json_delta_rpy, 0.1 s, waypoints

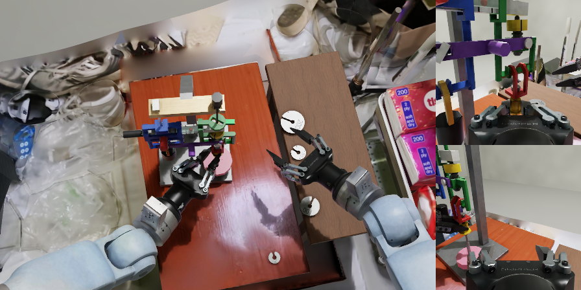R 472 -179 146, 74 55 -39, 60 -80 -1, 70. L 473 -41 138, 70 -66 -26, -68 -73 1, 18. Camera 108 6 1352, 30 -4 -95, -13 -99 0

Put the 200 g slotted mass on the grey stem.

{"right": {"position": {"x": 1.2, "y": -16.3, "z": -24.0}, "rotation": {"roll": -1.0, "pitch": 0.9, "yaw": -1.7}, "grip": 0.69}, "left": {"position": {"x": 0.1, "y": 0.0, "z": 0.0}, "rotation": {"roll": 0.0, "pitch": 0.0, "yaw": 0.1}, "grip": 0.00}}
